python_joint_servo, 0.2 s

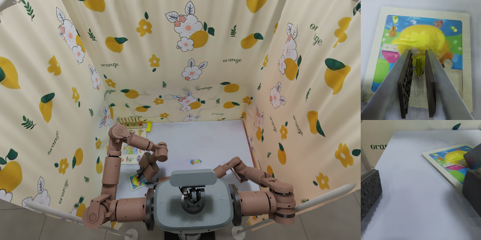R joints -55 102 146 76 -53 -28 -79, 178 265 20, 6 95 -32, 100 -7 0, 82. L joints -24 97 -152 104 49 87 150, 260 317 20, -29 54 -79, 88 47 -1, 11. Camera -164 35 1288, 57 -1 -82, -5 -100 -3
right.servo_j([-0.962, 1.781, 2.550, 1.330, -0.925, -0.487, -1.378])
right.gripper.move(0.082)
left.servo_j([-0.414, 1.700, -2.649, 1.819, 0.849, 1.522, 2.611])
left.gripper.move(0.011)

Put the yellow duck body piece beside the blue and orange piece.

left.servo_j([-0.412, 1.699, -2.646, 1.815, 0.848, 1.522, 2.609])
left.gripper.move(0.002)
